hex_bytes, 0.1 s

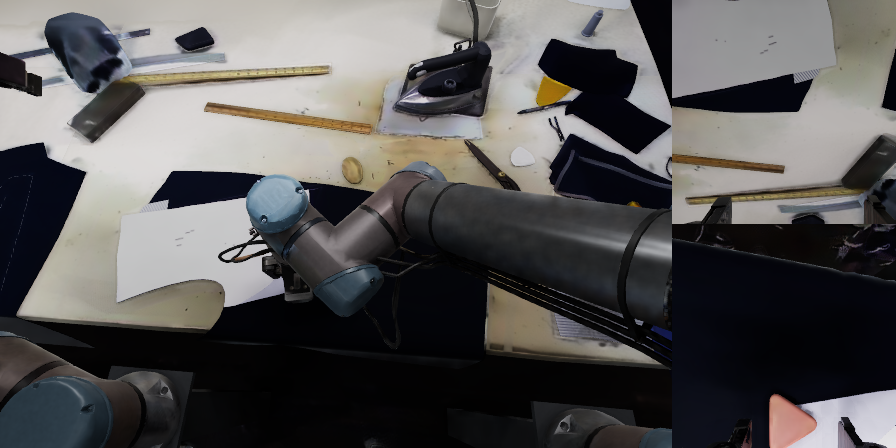R -95 708 215, 0 100 0, -100 0 -9, 60. L -422 317 340, 4 88 47, -100 0 9, 88. Camera 745, -5 91 42, 100 6 0

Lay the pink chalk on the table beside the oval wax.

7FA800813800800800518800800800800800800000
